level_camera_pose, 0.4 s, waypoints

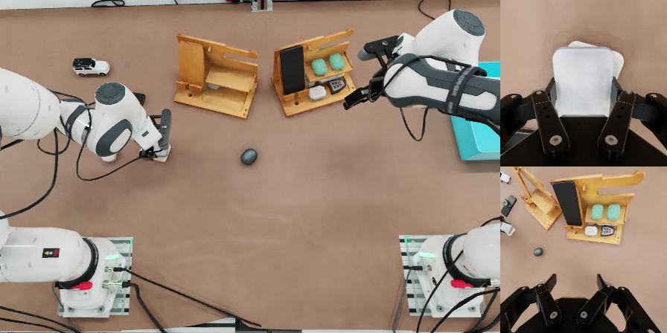R 280 828 467, -32 95 8, 87 26 42, 88. L -351 1021 416, 0 100 0, -3 0 -100, 63. Camera 1045, -3 95 32, 100 3 0
R570707367468595508587526542088 L412755354500600500497500400063

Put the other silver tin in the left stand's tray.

L413749354500600500497500400023
